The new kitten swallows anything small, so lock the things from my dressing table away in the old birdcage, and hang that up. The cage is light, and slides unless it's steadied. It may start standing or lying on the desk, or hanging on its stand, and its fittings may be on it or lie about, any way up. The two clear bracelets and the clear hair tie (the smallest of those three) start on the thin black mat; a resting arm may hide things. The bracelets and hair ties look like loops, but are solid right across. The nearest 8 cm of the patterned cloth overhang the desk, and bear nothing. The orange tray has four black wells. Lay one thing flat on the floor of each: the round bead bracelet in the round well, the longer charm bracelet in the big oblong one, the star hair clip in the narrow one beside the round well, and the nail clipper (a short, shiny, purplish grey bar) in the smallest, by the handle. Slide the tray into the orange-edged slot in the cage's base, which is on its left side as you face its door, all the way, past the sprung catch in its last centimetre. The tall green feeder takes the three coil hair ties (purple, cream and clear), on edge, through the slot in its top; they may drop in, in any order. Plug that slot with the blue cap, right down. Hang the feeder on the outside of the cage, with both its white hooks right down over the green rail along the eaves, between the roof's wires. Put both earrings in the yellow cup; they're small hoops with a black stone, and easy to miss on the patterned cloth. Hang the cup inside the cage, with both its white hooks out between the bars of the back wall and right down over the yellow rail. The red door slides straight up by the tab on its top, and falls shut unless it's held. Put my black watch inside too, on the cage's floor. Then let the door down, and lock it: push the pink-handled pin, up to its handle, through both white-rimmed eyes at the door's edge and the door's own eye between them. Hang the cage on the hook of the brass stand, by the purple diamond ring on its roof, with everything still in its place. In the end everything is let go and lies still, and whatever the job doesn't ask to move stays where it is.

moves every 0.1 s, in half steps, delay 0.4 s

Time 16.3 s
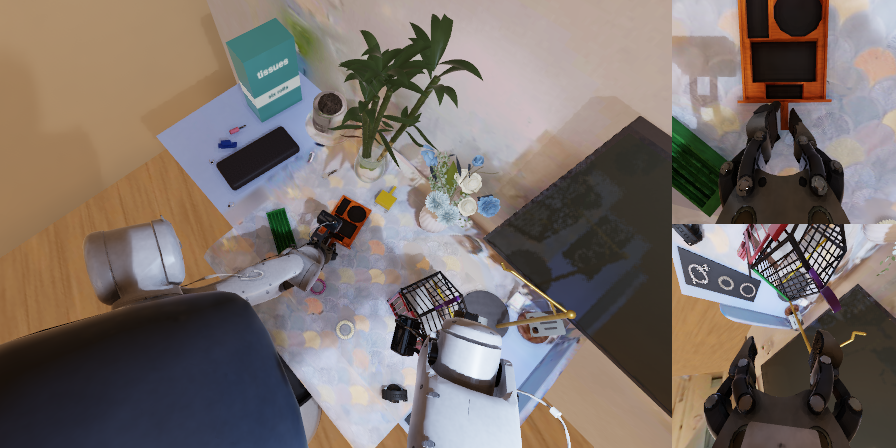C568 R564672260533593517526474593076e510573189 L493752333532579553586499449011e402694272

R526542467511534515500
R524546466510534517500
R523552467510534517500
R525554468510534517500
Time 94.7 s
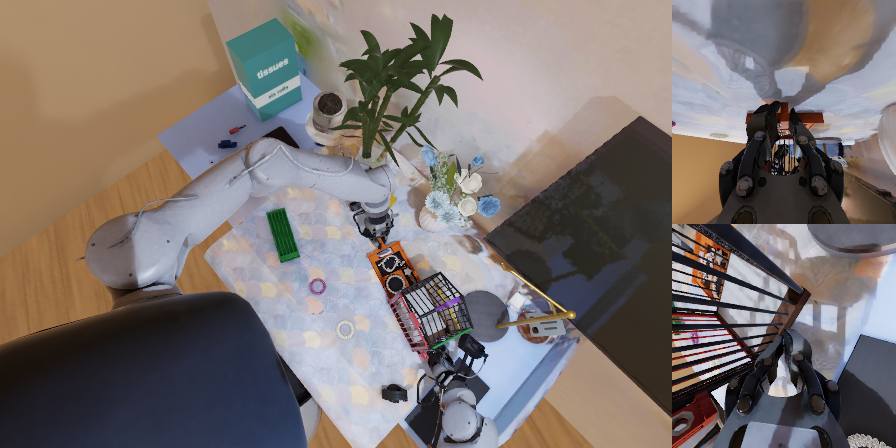C568 R569754257497571571575548455000e532663161 L533750333517592465591500542010e461648342

L494500515503502502491
L496498512
L498498506
hold
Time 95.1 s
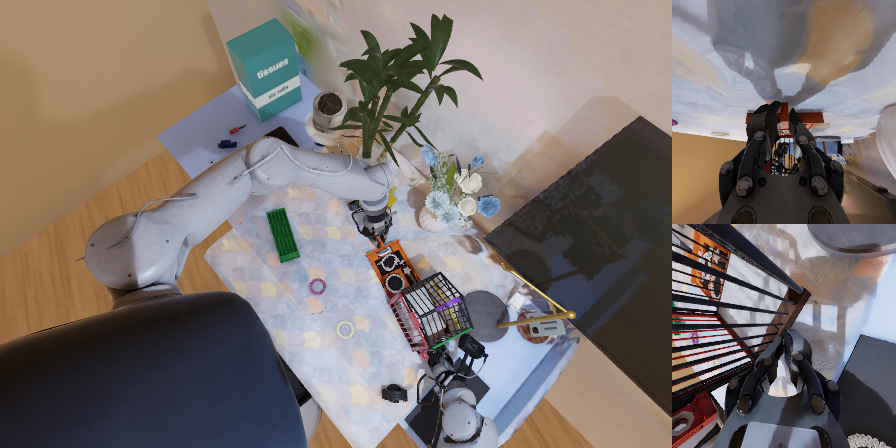C568 R569754257497571571575548455000e532663161 L532750334517592464591500542010e461647342

hold
hold
hold
hold
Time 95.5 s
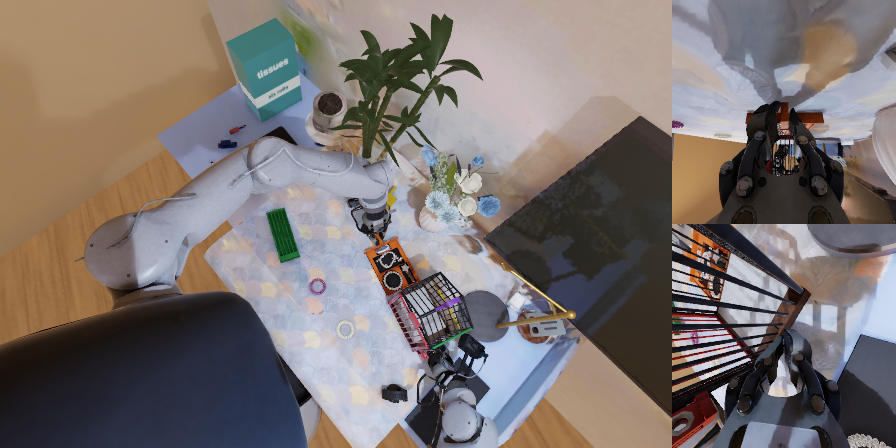C568 R569754257497571571575548455000e532663161 L532750336516592465591500542010e461646342

hold
L503498492
L509498484
L509498484
L509498484
L509498484
L510498485e515488493
L510498485e516486491
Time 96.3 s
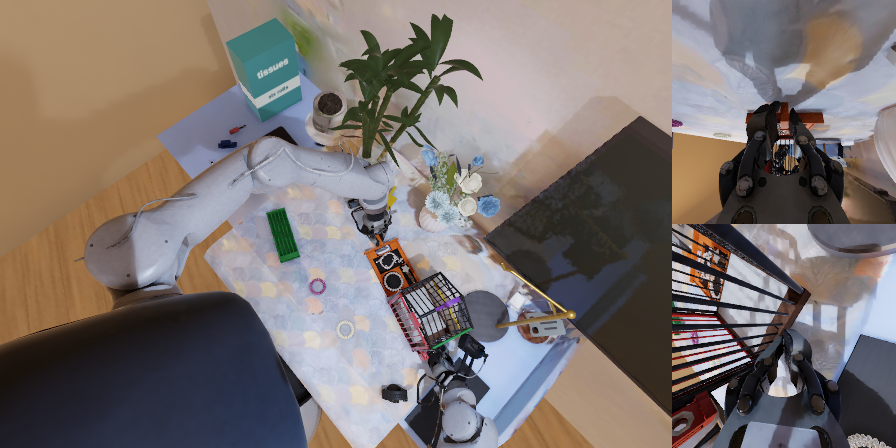C568 R569754257497571571575548455000e532663161 L532750334515592465591501542010e462646341

L509500484
L509500480
L507500480
L507498480
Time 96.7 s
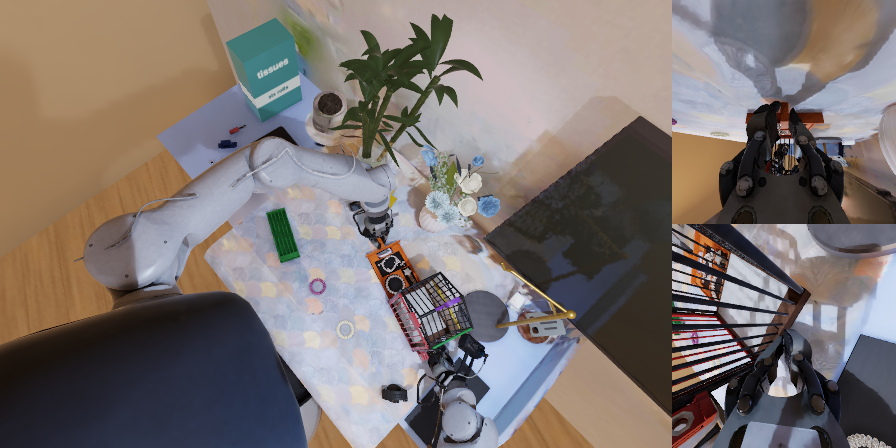C568 R569754257497571571575548455000e532663161 L533750333516592465591501542010e463645341

L507498480
L505498479
L505498479
L505500479
